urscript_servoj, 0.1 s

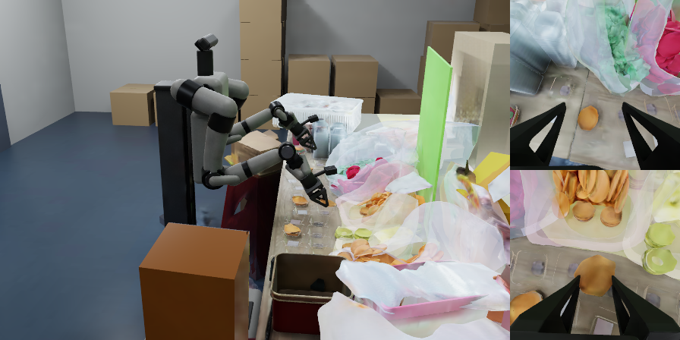R joints 20 2 -17 -133 -21 79 -11, 490 -104 74, 58 10 -81, 19 -98 2, 50. L joints 24 25 38 -140 27 73 -11, 447 404 141, 69 12 -71, 17 -99 0, 89. Torso joints 634. Base. Camera 404 -1853 833, -9 93 -34, 99 10 0
servoj([0.3498, 0.0365, -0.2953, -2.3298, -0.3595, 1.3797, -0.1919]) # right
rq_move(114) # right
servoj([0.4271, 0.4317, 0.6697, -2.4357, 0.4712, 1.2766, -0.1835]) # left
rq_move(2) # left
set_torso([0.634])
set_base([0.000, 0.000, 0.0000])

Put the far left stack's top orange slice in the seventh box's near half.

servoj([0.3823, 0.1218, -0.2953, -2.4229, -0.3408, 1.4338, -0.2325]) # right
rq_move(120) # right
